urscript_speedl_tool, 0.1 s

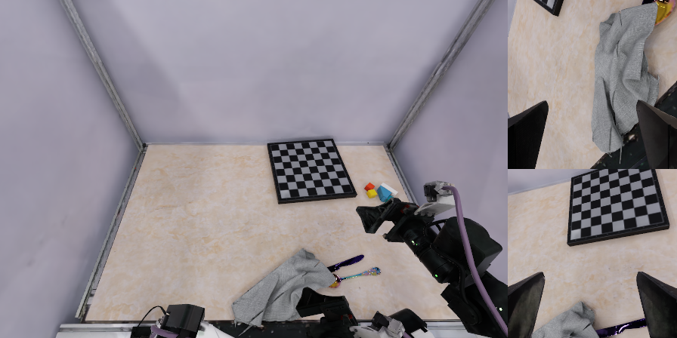R 311 534 293, -19 26 95, 94 33 9, 88. L 154 629 98, 26 52 82, 50 65 -57, 87. Camera 835, 1 78 62, 100 -1 0

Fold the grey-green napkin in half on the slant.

speedl(in_tool([0.000, 0.000, 0.000, 0.00, 0.00, 0.00]), a=5) # right
rq_move(0) # right
speedl(in_tool([0.003, -0.007, 0.004, 0.02, -0.03, -0.02]), a=5) # left
rq_move(0) # left
